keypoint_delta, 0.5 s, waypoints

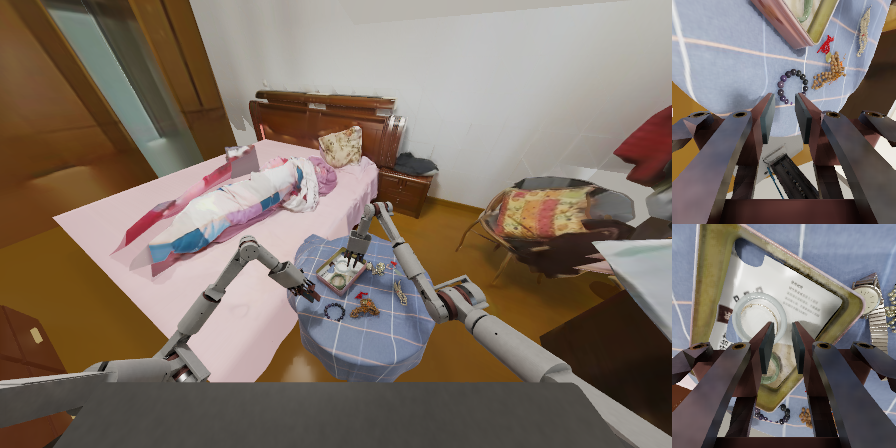R 67 705 535, -15 99 2, 97 15 -20, 20. L -85 661 349, 55 83 -10, 82 -56 -14, 23. Base. Camera 752, 0 65 76, 100 1 0

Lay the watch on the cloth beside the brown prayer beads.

R545444484488498504510502499 L500500499505498501497503503 B500500501
